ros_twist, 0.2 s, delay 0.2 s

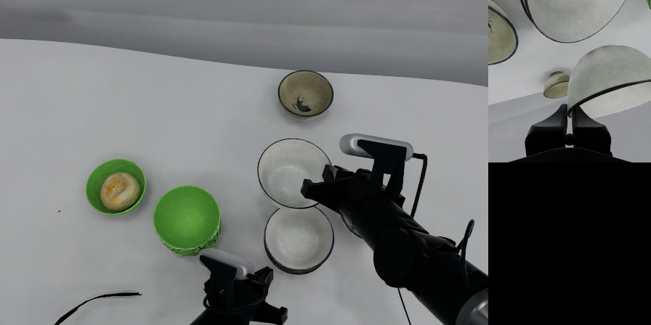R 405 -117 198, 68 27 -68, -9 95 29, 4. L 266 -37 52, 66 -48 -57, 27 87 -42, 0. Camera 163 -7 751, 40 4 -91, 11 -99 0

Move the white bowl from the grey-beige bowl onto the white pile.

right_twist: {linear: {x: -0.055, y: -0.017, z: -0.013}, angular: {x: -0.06, y: 0.01, z: 0.01}}
right_gripper: {position: 0.000}
left_twist: {linear: {x: 0.003, y: -0.003, z: 0.002}, angular: {x: 0.00, y: 0.00, z: 0.00}}
left_gripper: {position: 0.000}
